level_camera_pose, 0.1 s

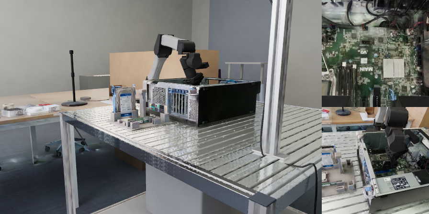R 162 182 1301, 38 91 18, 61 -10 -78, 12. Camera 283, 0 18 98, 100 0 0
R541545575538591518561490422012

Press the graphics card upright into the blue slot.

R540545575537591518561490422000
